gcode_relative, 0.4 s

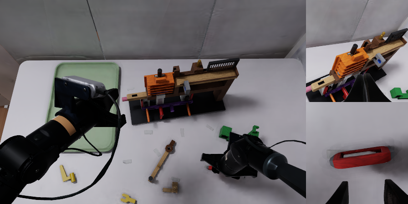R 186 -210 58, -8 4 -100, -32 -95 -1, 33. L 306 97 382, 73 -54 -43, -42 -84 35, 0. Camera 67 12 864, 41 -1 -91, -1 -100 0

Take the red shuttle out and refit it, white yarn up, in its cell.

T1 G91 G1 X2.2 Y3.7 Z2.5 A2.1 B1.1 C-19.3 S34.3
T2 G91 G1 X0.6 Y0.6 Z0.0
